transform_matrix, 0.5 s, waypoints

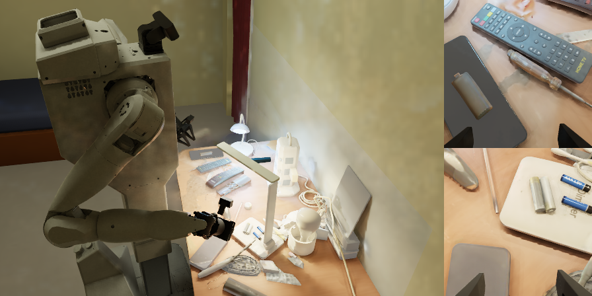R 237 -306 126, 55 43 -72, 62 -78 1, 49. L 304 308 110, 50 -49 -72, -71 -71 -1, 57. Camera -140 -1201 1141, 31 77 -56, 93 -37 0
right matrix: 0.558 0.622 0.549 0.237 0.449 -0.783 0.431 -0.306 0.698 0.006 -0.716 0.126; gripper: 0.049
left matrix: 0.505 -0.705 0.498 0.304 -0.511 -0.709 -0.486 0.308 0.696 -0.009 -0.718 0.110; gripper: 0.057

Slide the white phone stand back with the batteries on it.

right matrix: 0.554 0.615 0.561 0.231 0.433 -0.789 0.437 -0.312 0.711 0.001 -0.703 0.126; gripper: 0.050
left matrix: 0.506 -0.707 0.494 0.304 -0.512 -0.707 -0.488 0.309 0.694 -0.006 -0.720 0.109; gripper: 0.058
